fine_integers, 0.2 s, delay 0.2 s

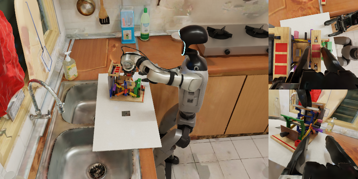R 281 -109 63, 89 45 10, 42 -89 19, 44. L 343 -15 153, 2 -50 -86, -100 -6 1, 27. Camera 143 1033 919, 12 -76 -64, -99 -16 0
28106,-10934,6340,-18734,-6379,-21694,4355,34313,-1482,15333,19824,-18699,5290,2745

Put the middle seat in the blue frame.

28106,-10934,6340,-18747,-6386,-21704,4398,34320,-1507,15110,19813,-18730,5336,0
